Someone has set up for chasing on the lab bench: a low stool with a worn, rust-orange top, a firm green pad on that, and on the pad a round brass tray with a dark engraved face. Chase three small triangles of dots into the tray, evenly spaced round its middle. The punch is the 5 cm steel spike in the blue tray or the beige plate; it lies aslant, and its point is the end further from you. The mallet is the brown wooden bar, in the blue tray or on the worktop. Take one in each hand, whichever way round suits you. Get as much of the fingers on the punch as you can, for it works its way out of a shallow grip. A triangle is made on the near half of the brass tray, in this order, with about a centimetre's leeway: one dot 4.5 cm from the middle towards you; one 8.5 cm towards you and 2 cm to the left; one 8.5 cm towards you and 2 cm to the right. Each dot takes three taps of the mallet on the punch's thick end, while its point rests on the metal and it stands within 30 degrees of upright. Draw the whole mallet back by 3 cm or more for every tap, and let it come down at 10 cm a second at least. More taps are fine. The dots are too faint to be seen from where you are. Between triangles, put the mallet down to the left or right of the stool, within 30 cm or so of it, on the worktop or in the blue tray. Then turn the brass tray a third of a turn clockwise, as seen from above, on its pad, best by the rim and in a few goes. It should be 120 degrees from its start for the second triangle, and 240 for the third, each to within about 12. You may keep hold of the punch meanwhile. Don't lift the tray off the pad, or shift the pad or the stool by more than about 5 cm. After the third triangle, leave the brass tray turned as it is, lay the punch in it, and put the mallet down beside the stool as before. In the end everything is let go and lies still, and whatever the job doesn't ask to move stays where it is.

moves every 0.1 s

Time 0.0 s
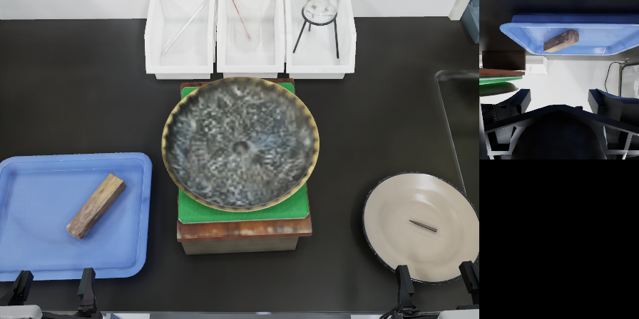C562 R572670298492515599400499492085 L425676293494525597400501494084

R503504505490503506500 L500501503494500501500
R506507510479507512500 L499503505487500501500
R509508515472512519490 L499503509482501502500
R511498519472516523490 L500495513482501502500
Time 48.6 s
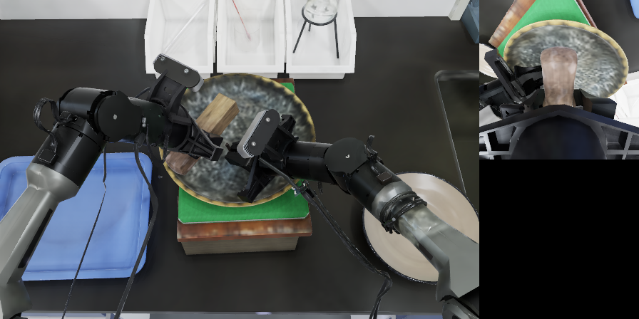C562 R492665344424552539457504410005 L482647341546580540421515559036

R485496470499495501496 L479496472
R485508469496495500496 L485507472497500502490
R490521480494497497496 L495521482496500502490
R496529490494498496496 L504533490496501502490
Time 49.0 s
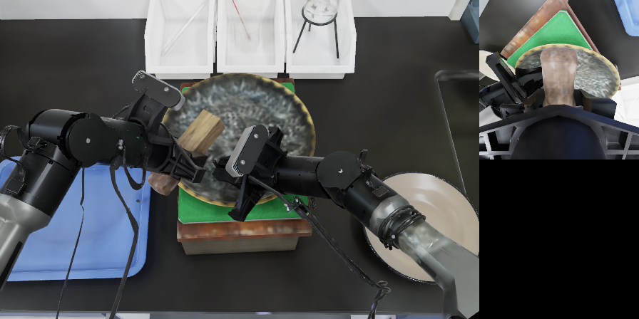C562 R488664335422552534462503407005 L478648332545581538421516559036

R500528496495499496496 L510543496496500502490
R502528497496499495496 L514545498497500502490
R501522498496500496496 L516546499
R501516498496501498496 L515547499
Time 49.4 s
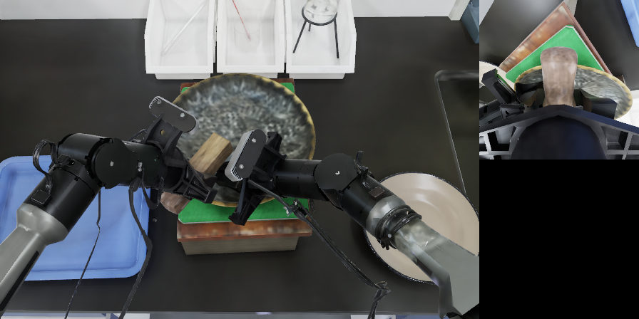C562 R488668335423554532463503407005 L481658330544582536421516560036

R500514499496501498496 L498496506501499500490
R499512499497501499496 L481445513502499499490
R499511499497501499496 L486463507
R499512498497500498496 L495500502498500502490
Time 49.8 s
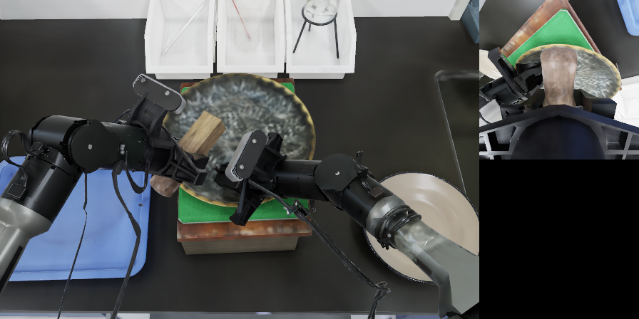C562 R488668335423555532463502407005 L479648332545580540421516559036

R499513498497500498496 L508537497495501503490
R500514498497500498496 L513550496494501504490
R499513498497500498496 L515551499497500503490
R499512499 L515551500
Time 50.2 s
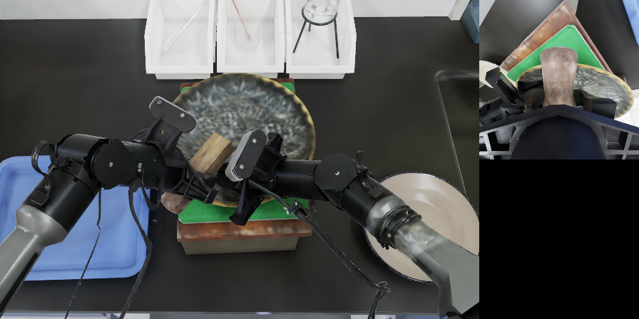C562 R488668335423555532463502407005 L481657329545582536422517560036

R499510499498500499496 L497499508500499500490
R498510499 L479445515502499499490
R498511498 L484463509499500501490
R499512498497500499496 L496500502
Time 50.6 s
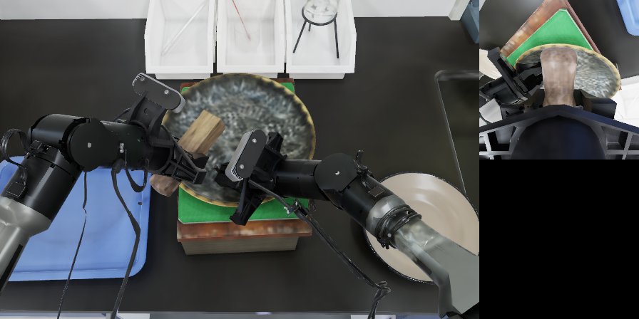C562 R488668335423555532463503407005 L478648333545580540421516559036

R499513498497500499496 L509537495495501503490
R499514498497500498496 L513550495494501504490
R499513498497500499496 L514549498497500503490
R499512498496501499496 L514550500
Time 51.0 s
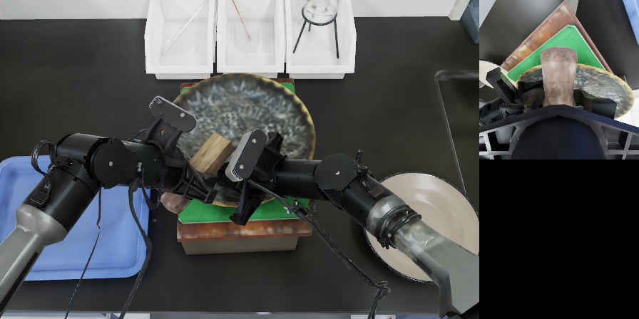C562 R488668335423555532463503407005 L482657329545582536422517560036

R498500498498501502496 L497499508501499501490
R497488498500502504496 L479446515502499499490
R509487498500504504496 L492450511
R522488498500506503496 L511474507
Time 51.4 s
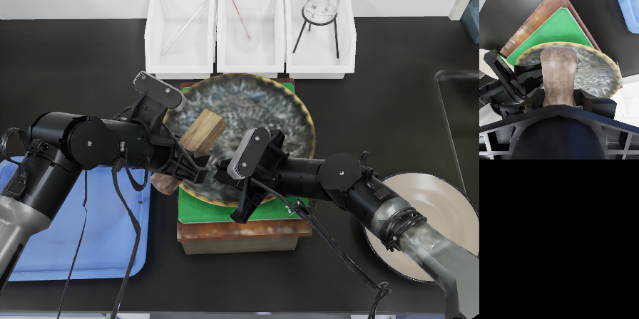C562 R489664335422552534461503408005 L480645333546579540421515560036

R528500500498507501496 L526501502497500501490
R528512501496507499496 L528513503496499502490
R517524500494505497496 L521528503495499503490
R509532499492502495496 L516538502496499503490
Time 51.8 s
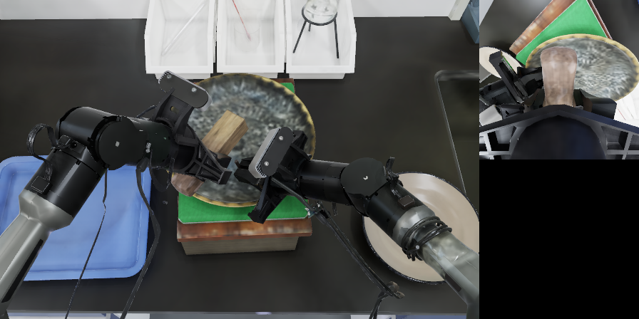C562 R497664335424553538456502410005 L488647331546580537422517561036

R504529499494501495496 L514545502497499503490
R504528499495500495496 L514549502497498504490
R503523500495501497496 L514550502498498503490
R502519500495501498496 L514550501
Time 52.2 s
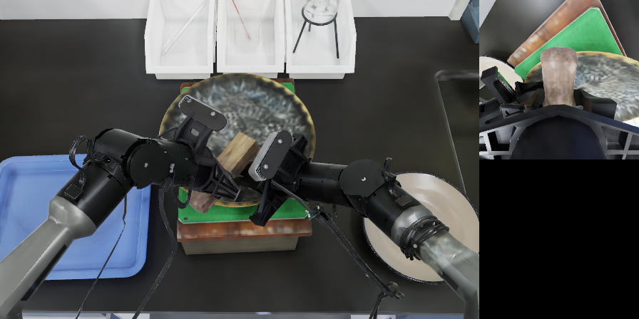C562 R498667335426556537457502410005 L492659330545582535422517560036

R502516501496501498496 L497497508502499501490
R500512500496501499496 L479446514503499500490
R499511500497501499496 L484463509
R500512500497501499496 L494498503499499502490
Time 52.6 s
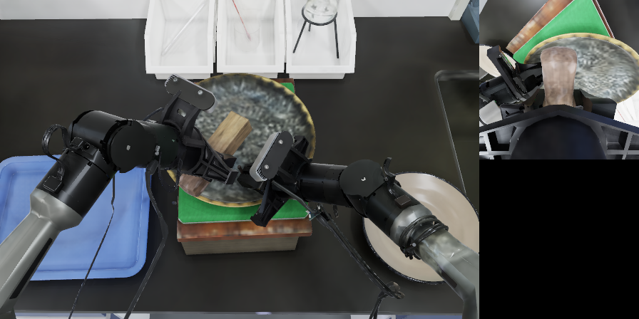C562 R498668335426556537456501410005 L489648333546580539421516559036

R500513499497500498496 L507533497497500503490
R500514499497500498496 L512547496496500504490
R500512500497500499496 L514549499498500503490
R499512500497500499496 L515549501
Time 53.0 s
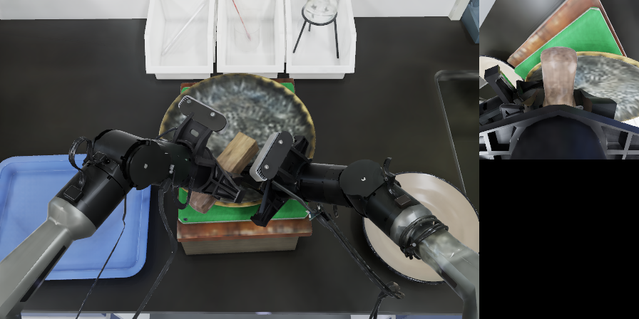C562 R498668335426556537456501410005 L491658330545582535422517560036

R499511500497501499496 L497497509501499501490
R499510500497501499496 L479443515503498499490
R499511499497500499496 L484463508
R499512499497500499496 L494497503500499502490
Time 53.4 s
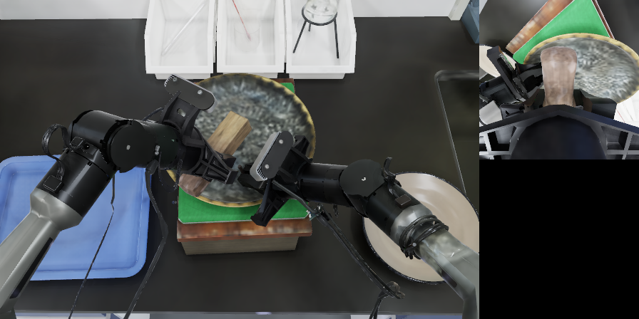C562 R498668335426556537456501410005 L489649333546580539421517559036

R499513499497500498496 L507533497497500503490
R499514499497500498496 L513547496496501504490
R499512499497500499496 L514549499498500503490
R499511499 L515549501
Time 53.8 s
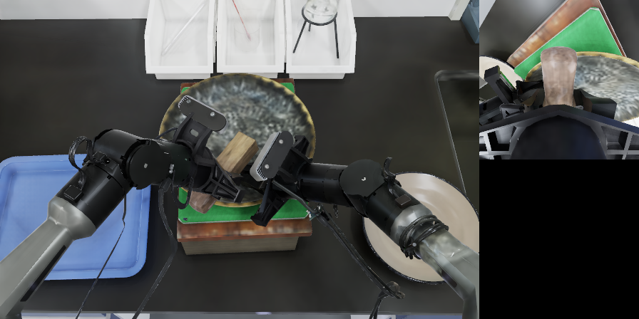C562 R498669335426556537456501410005 L492660330545582535422517560036

R498500499499501501496 L497497508502499501490
R498489499501502504496 L479443515503498499490
R497490499501501503496 L480449510
R498495499 L485471507
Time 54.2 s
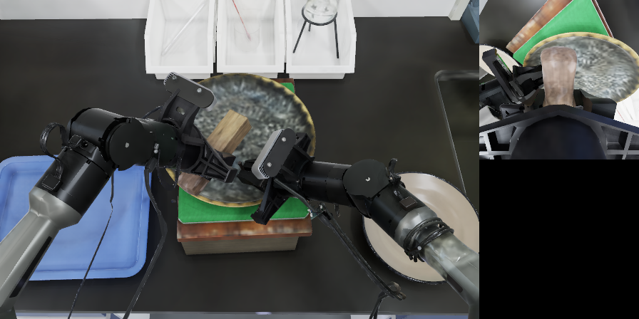C562 R498665335425554539455502411005 L488647333546580539421517559036

R498502500 L495498502
R498505500 L500508501
R498505500 L500508502
R498505500 L500507503
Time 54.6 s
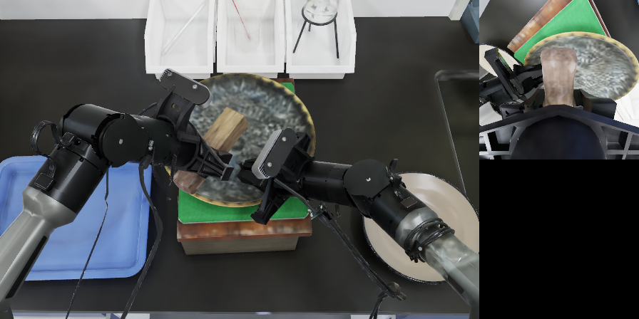C562 R498665335425553539455502411005 L487646333545580538421517559036

R498504501 L501507503
R499504501 L501506503
R499504501 L500504502
R500504501 L500502501
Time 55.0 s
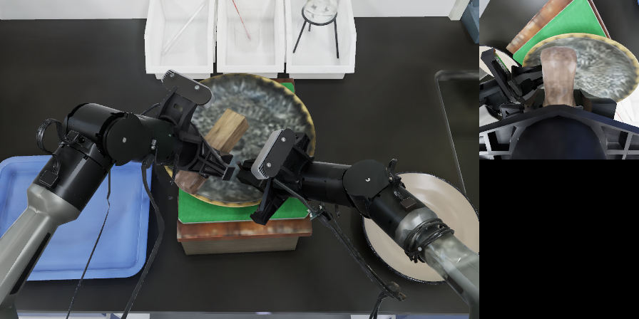C562 R498665335425553538455502410005 L488647333545581537421517559036

R500504502
R501503502
R501502501
hold
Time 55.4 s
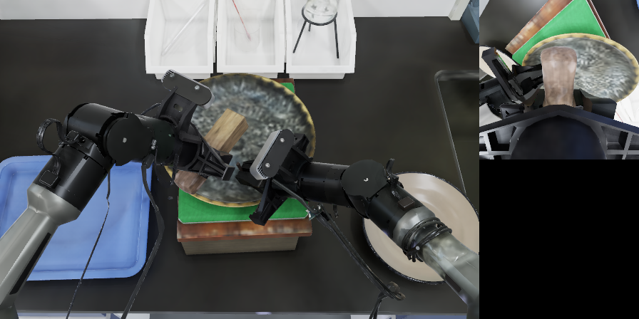C562 R497665335425554538455501410005 L487647333545581537421516559036

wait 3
L483504503502495500490
L466508505503489500490
R500491503502501501496 L441514509506481501490
R501483506504501502496 L423515513508475502490
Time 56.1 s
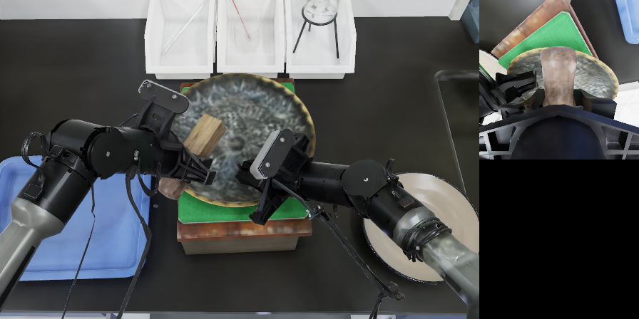C562 R498665335425554538455501411005 L479652334540582542416515552036

R502481517504502503496 L418523514508473502490
R503482526505504503496 L420531514507473503490
R505486532504504502496 L428543513505476505490
R504492533503504502496 L435552512502479506490
